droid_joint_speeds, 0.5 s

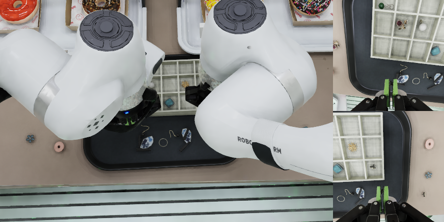R joints 15 -13 30 -145 8 134 41, 315 -99 67, 0 0 -100, -2 -100 0, 6. L joints -20 -15 -30 -145 -9 132 -52, 289 76 70, 0 0 -100, 18 -98 0, 5. Camera -3 3 866, 37 0 -93, -2 -100 -1

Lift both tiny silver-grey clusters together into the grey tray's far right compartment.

[-0.12, 0.34, -0.06, 0.34, -0.23, -0.03, 0.00, 1.00, 0.00, 0.01, 0.00, 0.01, 0.00, 0.00, 0.00, 1.00]
